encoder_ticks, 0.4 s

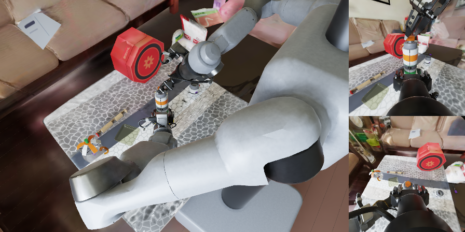R joints 6 57 -63 118 120 -5 82, 456 -17 298, 57 5 -82, 9 -100 0, 52. L joints 4 -49 87 -94 -64 -17 -20, 459 -16 155, 58 -67 -46, -76 -65 0, 56. Camera 28 449 992, 36 -46 -82, -79 -62 0
2118,2701,1332,3393,3414,1994,2982,52,2093,1487,3036,974,1325,1853,1821,56

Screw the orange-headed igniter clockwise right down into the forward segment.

2134,2652,1320,3409,3396,1907,2887,54,2093,1488,3036,974,1325,1853,1820,15
